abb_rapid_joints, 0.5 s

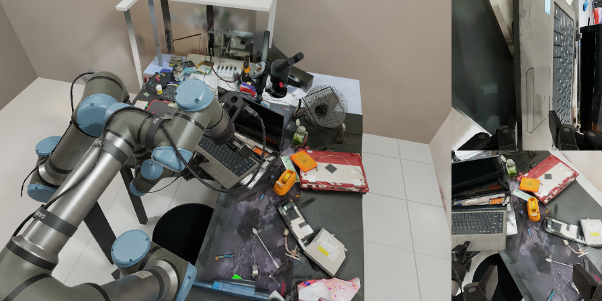R joints -72 -53 -111 -79 83 15, 371 -339 428, 48 1 -88, 1 -100 0, 88. L joints -125 -131 -131 41 118 -113, 465 -54 31, 82 3 -57, 57 1 82, 40. Camera -89 -786 1112, 46 50 -73, 73 -68 0
T_ROB_R: MoveAbsJ [-72.2,-53.4,-111.3,-78.6,82.9,15.4], vmax, fine, tool0;
T_ROB_R: g_MoveTo 87.6;
T_ROB_L: MoveAbsJ [-125.2,-130.5,-131.5,40.8,118.1,-113.4], vmax, fine, tool0;
T_ROB_L: g_MoveTo 40.4;

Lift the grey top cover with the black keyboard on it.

T_ROB_L: MoveAbsJ [-124.2,-118.5,-131.4,29.0,117.3,-112.6], vmax, fine, tool0;
T_ROB_L: g_MoveTo 33.1;
